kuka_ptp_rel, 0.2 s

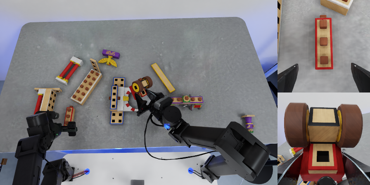R joints 46 91 26 64 5 23, 312 -18 157, 77 64 -5, 57 -71 -42, 52. L joints 15 43 27 -43 8 12, 199 327 68, 50 -1 -87, -2 -100 0, 77. Camera 5 -8 847, 41 0 -91, -1 -100 0

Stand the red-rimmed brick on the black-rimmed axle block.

R: GRIP(10.2)
L: PTP_REL {A1 -0.10, A2 0.15, A3 -0.07, A4 0.18, A5 -0.05, A6 -0.08}
L: GRIP(74.8)
